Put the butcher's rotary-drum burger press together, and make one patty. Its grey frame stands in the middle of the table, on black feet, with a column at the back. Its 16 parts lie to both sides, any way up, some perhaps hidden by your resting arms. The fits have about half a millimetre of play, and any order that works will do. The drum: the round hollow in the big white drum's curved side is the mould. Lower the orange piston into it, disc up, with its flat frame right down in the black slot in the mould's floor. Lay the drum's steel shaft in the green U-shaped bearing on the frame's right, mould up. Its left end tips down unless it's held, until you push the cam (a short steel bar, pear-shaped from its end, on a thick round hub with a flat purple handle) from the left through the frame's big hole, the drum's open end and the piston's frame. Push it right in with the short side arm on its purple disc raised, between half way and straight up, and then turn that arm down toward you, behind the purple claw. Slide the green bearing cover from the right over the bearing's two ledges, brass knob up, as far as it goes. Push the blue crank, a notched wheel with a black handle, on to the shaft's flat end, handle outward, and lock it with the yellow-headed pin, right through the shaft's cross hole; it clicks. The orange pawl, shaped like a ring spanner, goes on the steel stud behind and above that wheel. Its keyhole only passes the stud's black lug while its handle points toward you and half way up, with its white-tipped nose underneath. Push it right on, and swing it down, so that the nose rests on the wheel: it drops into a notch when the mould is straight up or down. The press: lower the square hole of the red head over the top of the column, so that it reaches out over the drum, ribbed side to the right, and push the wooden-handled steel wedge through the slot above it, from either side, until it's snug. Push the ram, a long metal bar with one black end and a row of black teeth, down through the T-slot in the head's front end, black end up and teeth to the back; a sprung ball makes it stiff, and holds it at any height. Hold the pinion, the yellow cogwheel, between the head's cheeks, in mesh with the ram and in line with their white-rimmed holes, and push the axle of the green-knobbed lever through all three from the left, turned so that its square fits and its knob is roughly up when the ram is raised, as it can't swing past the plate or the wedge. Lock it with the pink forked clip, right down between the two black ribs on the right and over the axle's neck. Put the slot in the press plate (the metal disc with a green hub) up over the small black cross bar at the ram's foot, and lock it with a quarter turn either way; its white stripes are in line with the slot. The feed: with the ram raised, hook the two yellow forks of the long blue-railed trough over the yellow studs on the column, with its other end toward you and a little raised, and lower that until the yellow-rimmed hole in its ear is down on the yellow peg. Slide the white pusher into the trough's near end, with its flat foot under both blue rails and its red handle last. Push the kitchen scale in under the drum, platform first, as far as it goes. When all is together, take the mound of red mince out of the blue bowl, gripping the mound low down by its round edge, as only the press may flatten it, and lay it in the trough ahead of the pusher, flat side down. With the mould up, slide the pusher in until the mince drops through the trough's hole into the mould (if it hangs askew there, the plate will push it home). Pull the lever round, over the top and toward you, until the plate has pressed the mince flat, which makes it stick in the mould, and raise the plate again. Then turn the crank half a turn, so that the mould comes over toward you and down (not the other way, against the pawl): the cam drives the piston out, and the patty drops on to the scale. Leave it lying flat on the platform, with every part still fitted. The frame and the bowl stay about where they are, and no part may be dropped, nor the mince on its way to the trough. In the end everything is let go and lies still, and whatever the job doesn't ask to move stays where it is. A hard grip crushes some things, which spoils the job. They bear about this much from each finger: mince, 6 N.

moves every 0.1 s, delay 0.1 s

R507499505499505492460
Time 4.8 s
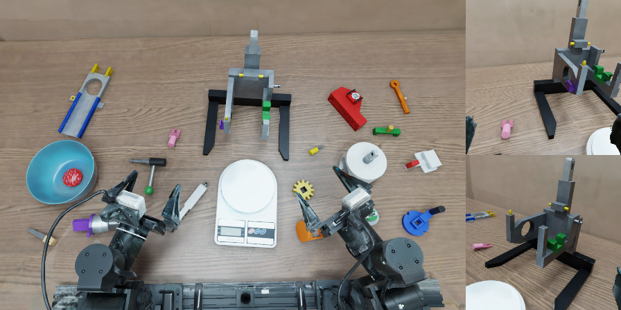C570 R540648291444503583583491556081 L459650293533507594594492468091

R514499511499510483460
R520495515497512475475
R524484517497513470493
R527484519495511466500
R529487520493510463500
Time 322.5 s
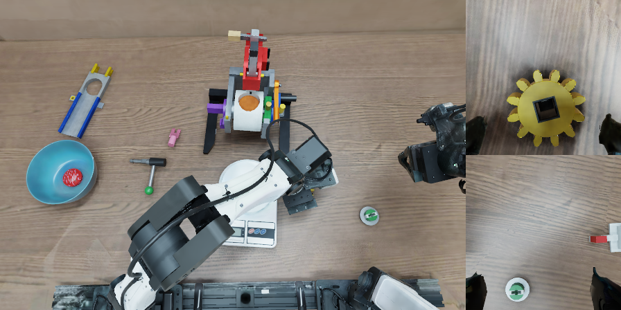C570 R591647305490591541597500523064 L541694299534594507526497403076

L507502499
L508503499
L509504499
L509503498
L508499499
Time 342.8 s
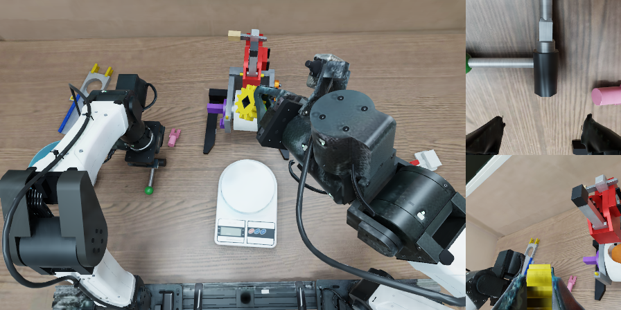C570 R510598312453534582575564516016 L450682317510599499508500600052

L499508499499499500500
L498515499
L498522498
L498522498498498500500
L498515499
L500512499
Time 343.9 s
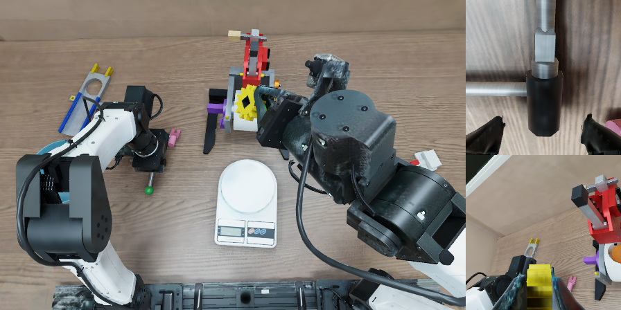C570 R510598312453534582575564516016 L450693316510600498507501600052

L501507500
L501509500
L501507499
L501504499
hold
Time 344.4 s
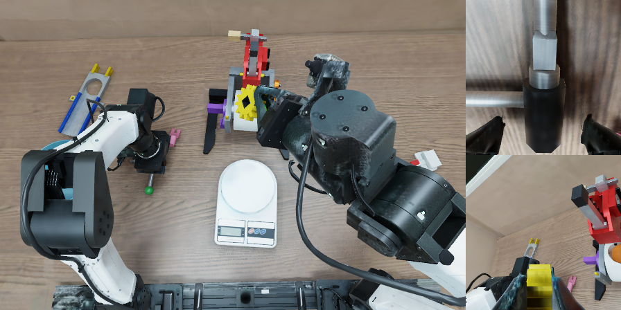C570 R510598312453534582575564516016 L450696317510600498507501600052

hold
hold
L500500500500501500460
L500500500500501500460
L500500500500501500470
L500500499500501500479
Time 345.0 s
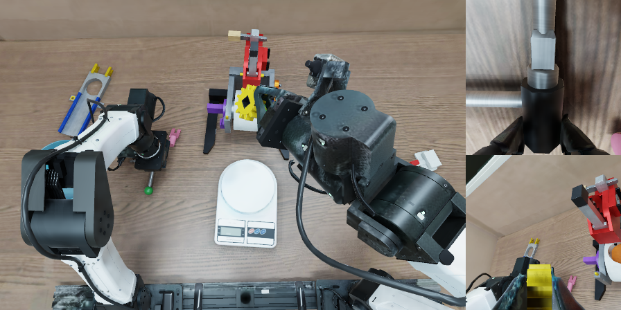C570 R510598312453534582575564516016 L450696317510600498507501600021

L500500500500501500479
L500500500500501500479
L500491501501500500490
L500481502
L501470502
L501460504502500500490
L501461513506500500490
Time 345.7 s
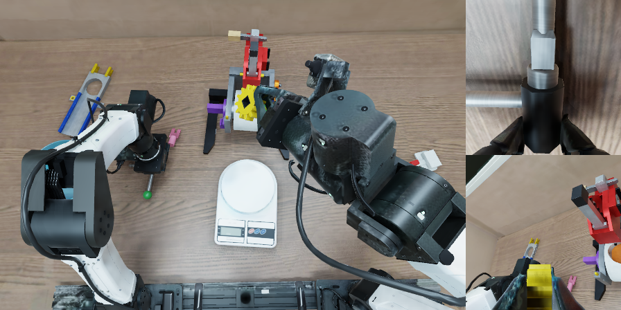C570 R510598312453534582575564516016 L451694313510599491507509599021

L500467517509500500490
L500475515509500500490
L500479512507500500490
L500479512507500500490
L500479512507500500490
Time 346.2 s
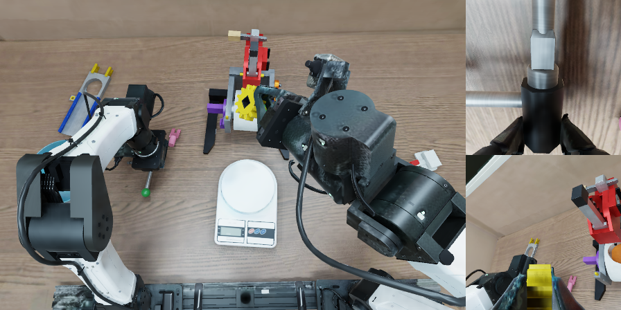C570 R510598312453534582575564516016 L451690314510599493507506600021

L500482511506500500490
L500489507504500500490
L500496502
hold
hold
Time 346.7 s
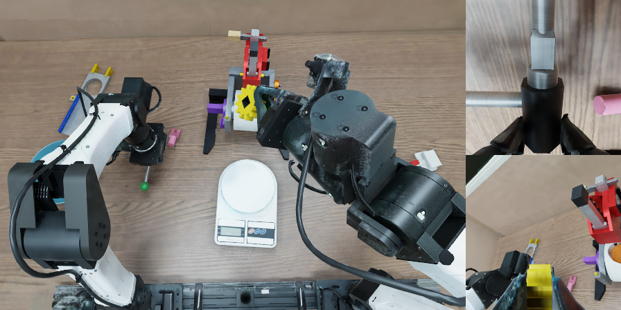C570 R510598312453534582575564516016 L451686317510600499507501600021

L499501500500510500490
L498502501500521501490
L498502502500528501490
L498504503500531502490
L498508501498531501490
L498511500497531501490
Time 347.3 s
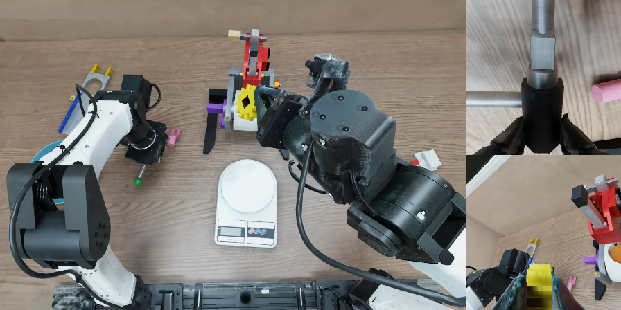C570 R510598312453534582575564516016 L450684318508600498538499593021

L498514500496530501490
L497517499495530501490
L498518498495528501490
L498518498495526501490
L498519497495521501490
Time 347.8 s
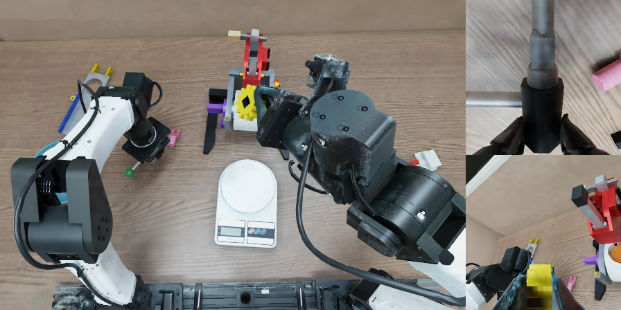C570 R510598312453534582575564516016 L449685319506600495564500577021

L499521497494516501490
L499523497495511500490
L499525498495507500490
L499525497496504500490
L500527497496502500490
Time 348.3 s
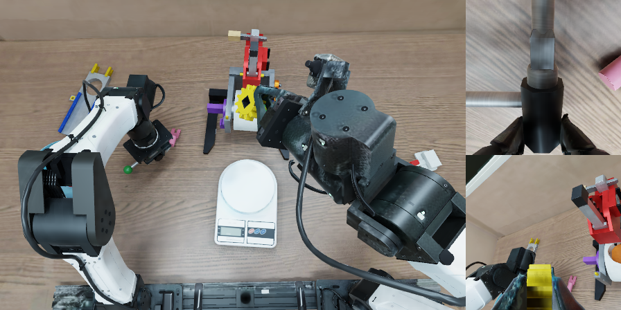C570 R510598312453534582575564516016 L449688319504600493573502568021

L500527495496501500490
L499529492495501500490
L499527489494501500490
L499524488493501500490
L499521488494501500490
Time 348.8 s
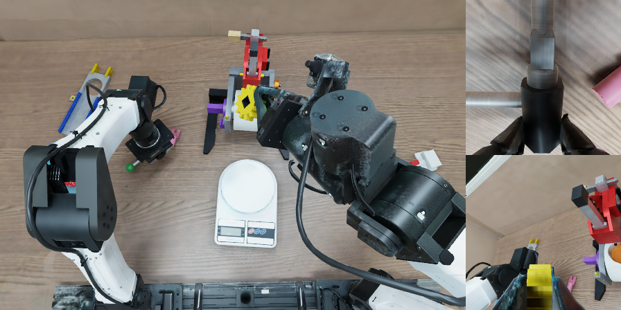C570 R510598312453534582575564516016 L449691321504600495574500568021

L499520489494501500490
L499519489494501500490
L499519489494501500490
L500516490495501500490
L500510494
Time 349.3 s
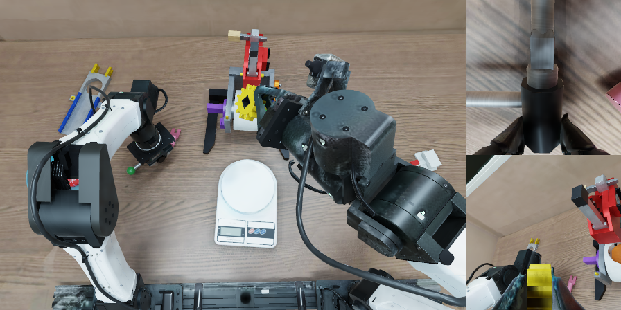C570 R510598312453534582575564516016 L449695318504599490574503567021

L500503499
hold
hold
hold
L500501499500500500531
L500501499499499500531
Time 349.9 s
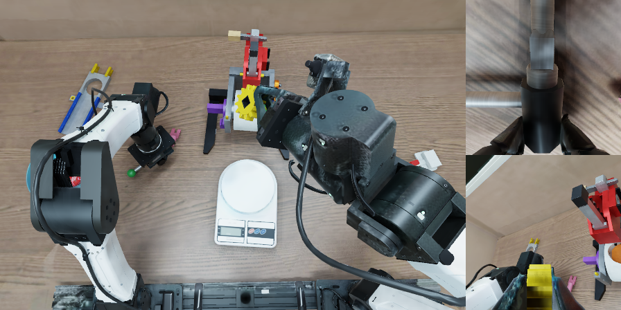C570 R510598312453534582575564516016 L449696318504599490574504567028

L500501499499499500523
hold
hold
hold
R501490511503503495490 L498488503501500500500
R502479523506507490490 L497479506502500500500
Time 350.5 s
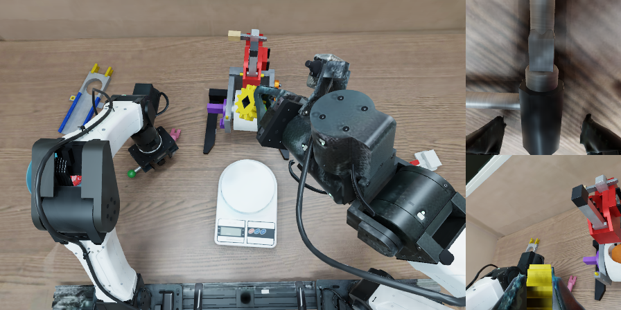C570 R509596313454534582576563516016 L449696317504599487574505567050

R503471539508511483490 L495468508503500503500
R506469548508513477490 L495460511506500505500
R507474557507515472490 L495460510509502509500
R507479563506516468490 L496461509512503511500
R507492564504516467490 L499469508513503514500
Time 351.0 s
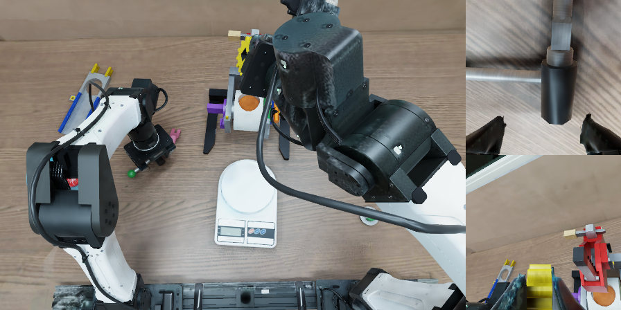C570 R508586335478539589593536507016 L448688317496599489576510564050

R508504562503515467490 L498477503512502515500
R509516551501513471490 L496485497511501517500
R510522541500511475490 L493489496512500518500
R510524527499508482490 L494489496516500521500
R509523518500506488490 L496488496519500523500
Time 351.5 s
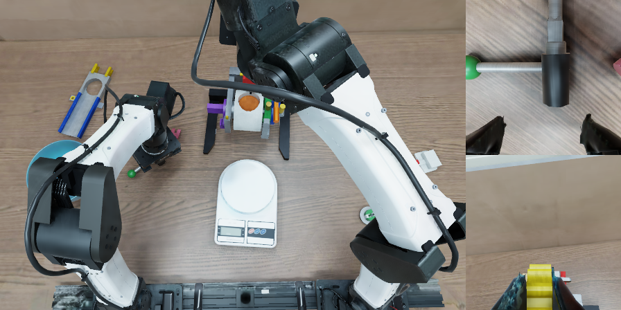C570 R508594352501543590600506496016 L448687315477597500577518561050

R507520510501505493490 L500488494521501523500
R506525504499504494490 L503488494523501522500
R506519498499502496490 L502488495524500519500
R505508495 L501488496524500518500
R507496492 L500489499524499516500
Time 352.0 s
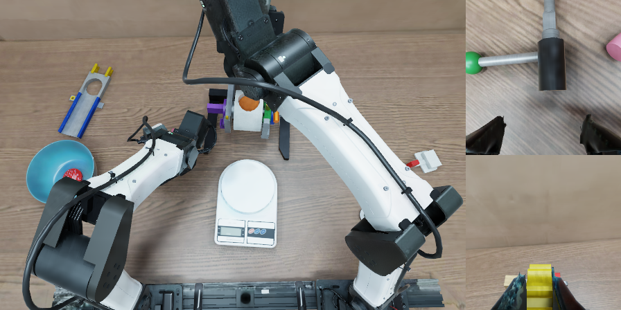C570 R507606357506544590600499494016 L453688311455586526577522560050

R508488491503502501490 L500490500524500515500
R508487492503502501490 L501491502525500513500
R508488492503502501490 L501492502525500511500
R507490493 L500491502523500510500
R507491493 L498493500520499509500
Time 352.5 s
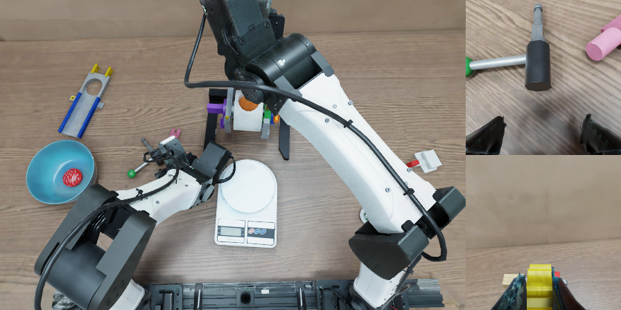C570 R508605356506543590600500494016 L456690312446568551577514562050

R506491495 L496495499518499508500
R504494496 L495498498516498508500
R502499498 L493498495514498508500
R500503500 L494497495514498508500
R499503501 L494496495514498507500
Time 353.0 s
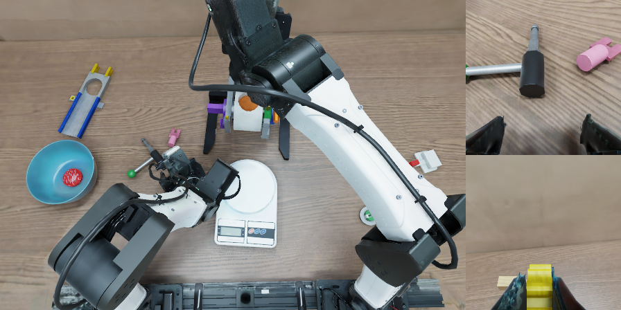C570 R510602355507541591600500492016 L457691312443552564577506564050

L493496494514498507500
L494497494513498505500
L495498494512498503500
L496497496508498503500
L496496496504498503500
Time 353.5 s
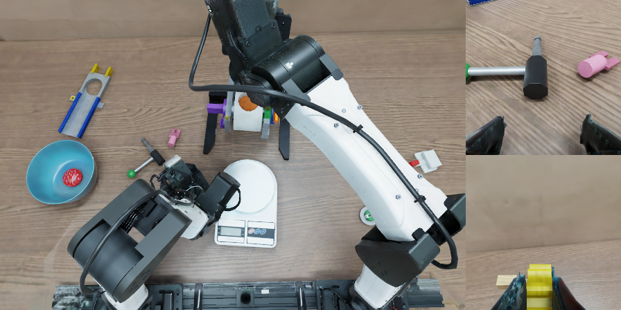C570 R510602355507541591600500492016 L456692310441540570577499564051

L497495498503499502500
L498496498503499501500
L498496498
L498496499
L499497499
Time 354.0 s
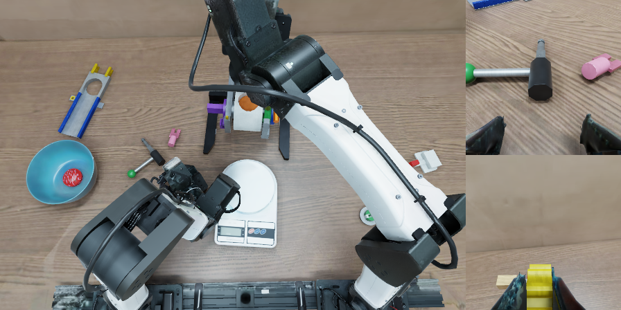C570 R510602355507541591600500492016 L456692310440538571576499565051

L500498500
hold
hold
hold
hold
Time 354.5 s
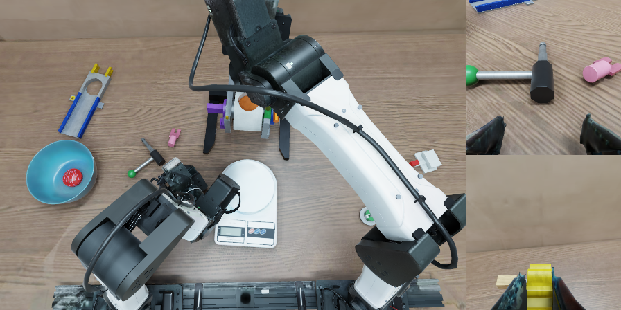C570 R510602355507541591600500492016 L456691310440537571576497565051

L495503504497501501500
L490507509494502503500
L486510512492502504500
L484514512491502504500
L489513508491502504500
L491512506492503503500
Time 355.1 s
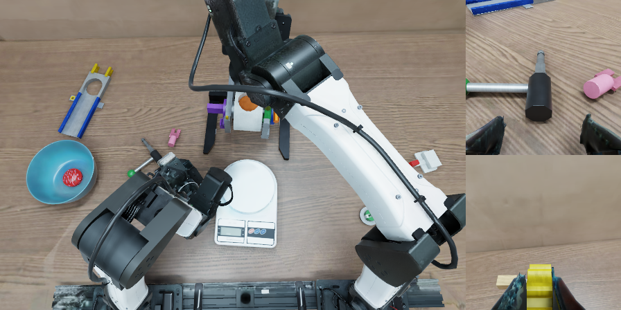C570 R510602355507541591600500492016 L452692314440537571575497566051

L492510508495502502500
L492510508495502501500
L492511506495502502500
L493509506496501501500
L492509506496501501500
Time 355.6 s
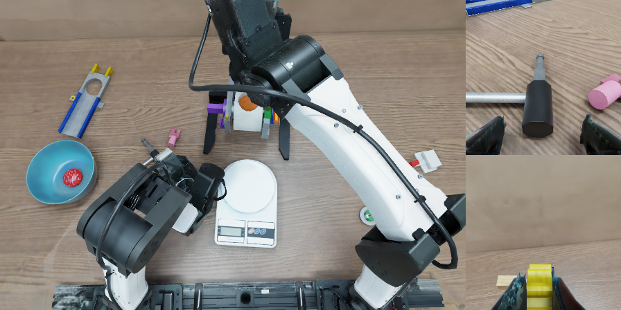C570 R510602355507541591600501492016 L450693317440536571575497566051

L492507507498500500500
L494507505
L497507503496501500500
L499506502496502500500
L499505503496502500500
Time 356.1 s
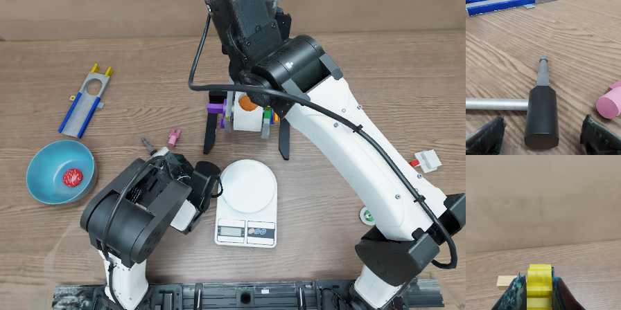C570 R510602355507541591600500492016 L448694318439536571575496566051

L498505502496501500500
L498505502497501500500
L499504502
L501503502
L501501502
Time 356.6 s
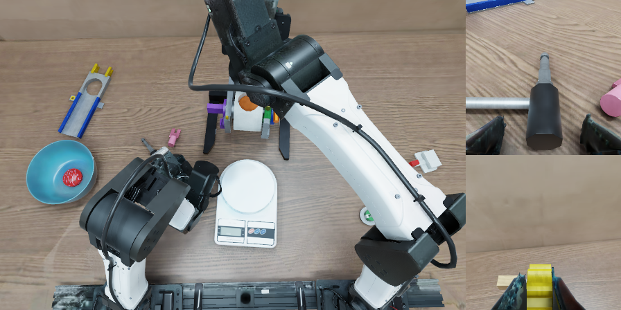C570 R510602355507541591600500492016 L448695318440538570575498566051

L501500502
L500499502
L500499502
L501499502
L501499502
L501498501
hold
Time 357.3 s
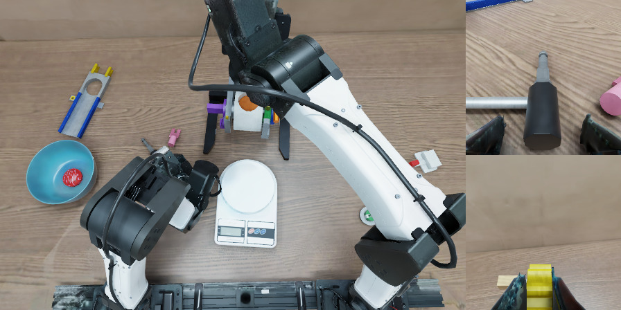C570 R510602355507541591600500492016 L448696319440538570576498565051

hold
L500499501500500500460
L500499500500500500460
L500499500500500500470
L500499500500500500479
L500499500500500500479
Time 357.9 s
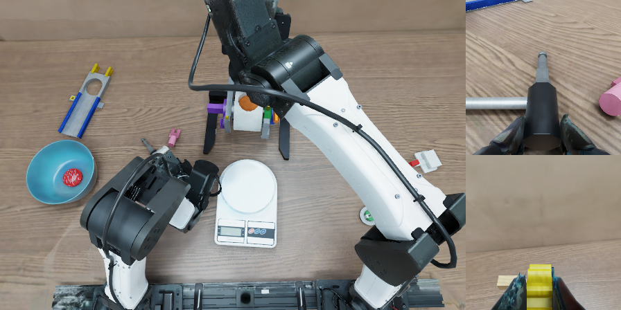C570 R510602355507541591600500492016 L448696319440538570576498565022

L500499500500500500479
L501489501
L501479502502500499490
L501470501502500499490
L501464500
L500473500
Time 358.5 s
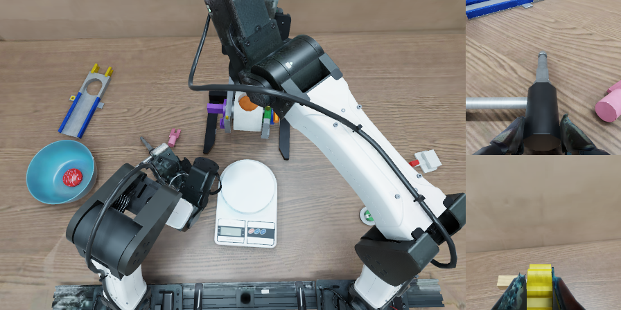C570 R510602355507541591600500492016 L448688318440539570576500565022

L501483502503500499490
L500492500
L500494500
L500493501
L500492502
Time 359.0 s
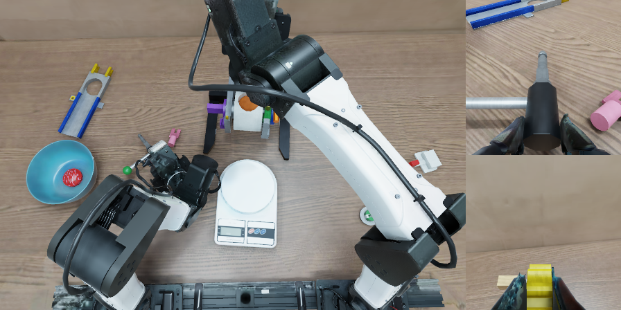C570 R510602355507541591600500492016 L448687318440539570576499565022

L500494501
L500496500
hold
hold
hold
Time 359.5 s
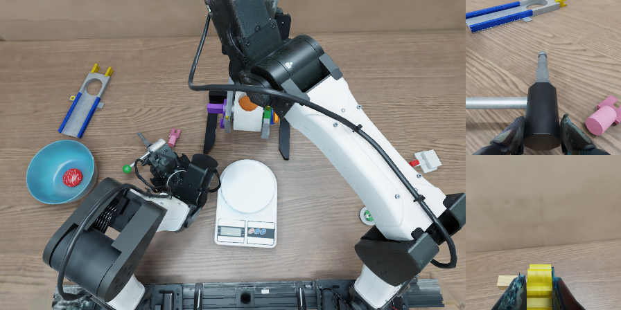C570 R510602355507541591600500492016 L448685319441538571576498565022

hold
L501492500496502503490
L502483501491505505490
L504472500485509508490
L505466501481512508490
L503465497477515508490
L502466494475517507490
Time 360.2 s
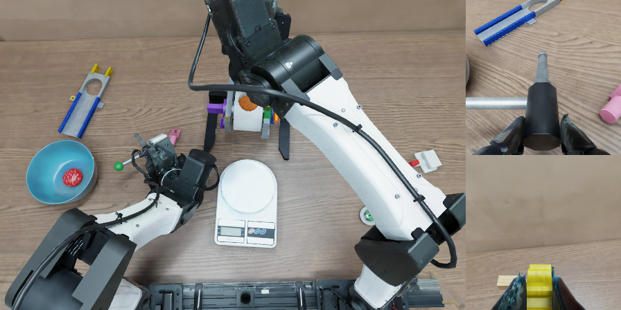C570 R510602355507541591600500492016 L446674314442550564581528552022

L505471495477519504490
L508476498480520502490
L513484503482522499490
L517489505482525498490
L524490511483530496490
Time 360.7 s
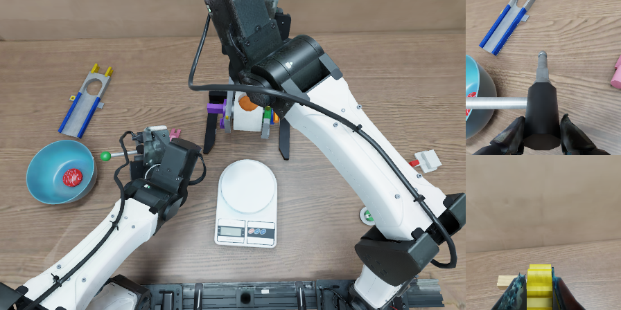C570 R510602355507541591600501492016 L447665311455565561588541521022

L529489515485535495490
L535484524490540494490
L539481530494544493490
L542475538502546494490
L544470544508548495490
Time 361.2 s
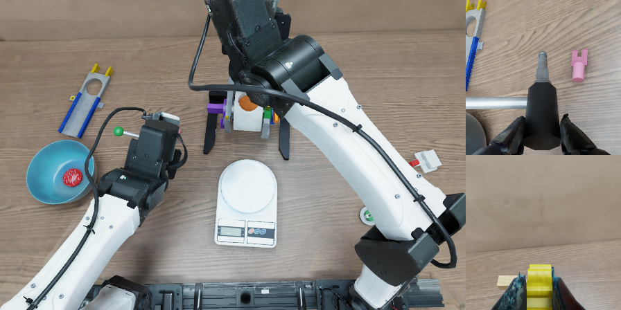C570 R510602355507541591600501492016 L454659320484572567591537482022

L542467544512548498490
L540468543515547501490
L536466539518546503490
L533463536520545505490
L529459531523543508490
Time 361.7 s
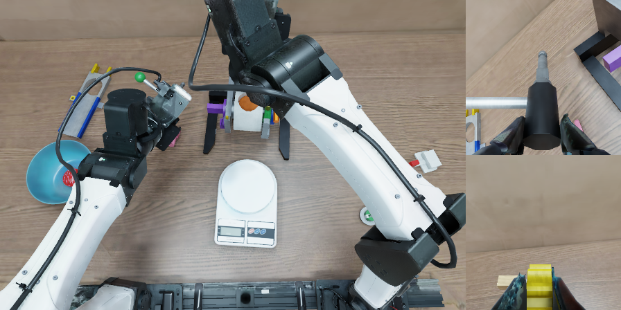C570 R510602355507541591600501492016 L463642339523552582570550449022

L527456527525543509490
L523458523526541510490
L519460520526540511490
L517468516523537510490
L514474514521535509490
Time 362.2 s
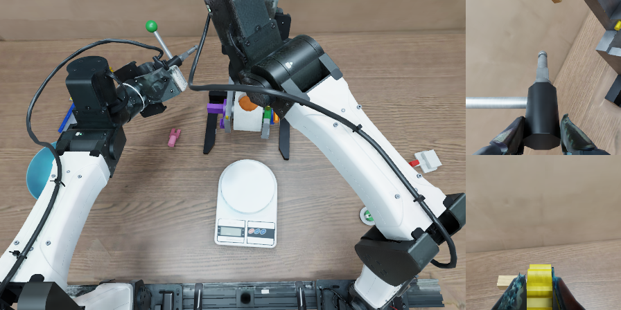C570 R510602355507541591600501492016 L465626349550532580538575446022

L513481510518532507490
L512487508517530505490
L512491505515527504490
L511495504513526503490
L510497502513525502490
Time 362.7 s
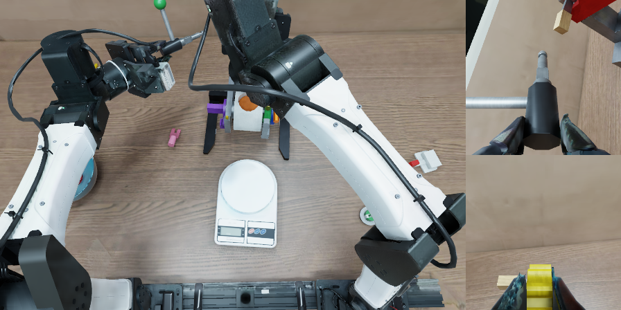C570 R510602355507541591600501492016 L466622353567524570518587453022

L508498502512524501490
L506500500512524500490
L505501500512523500490
L505502498512523499490
L505503498513523498490
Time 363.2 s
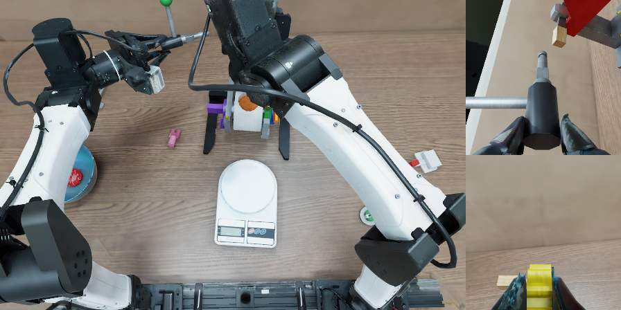C570 R510602355507541591600501492016 L466621355582516556505594466022

L504504497513523498490
L503507496511523497490
L503509495511523497490
L503510494510523496490
L507513494508522495490
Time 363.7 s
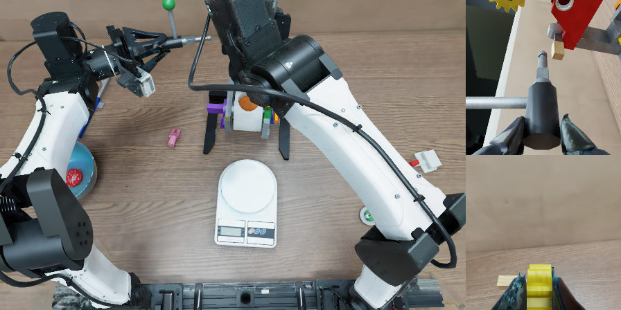C570 R510602355507541591600501492016 L466622356591509541500598479022

L511516495505521495490
L521520496503518496490
L530520498504516497490
L536517495501514498490
L538520492494512498490
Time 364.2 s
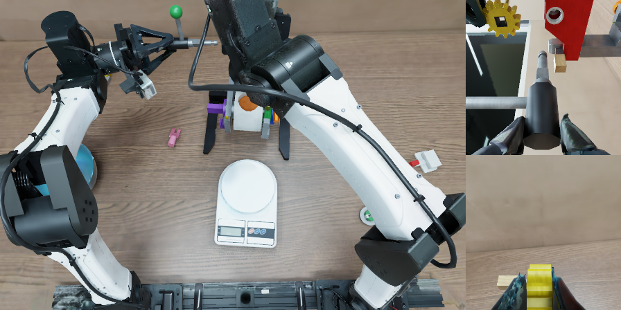C570 R510602355507541591600501492016 L472623357596502528498600500022

L530520492493509498490
L523520493494507499490
L514522496491505499490
L508521497491504499490
L505520498493503499490
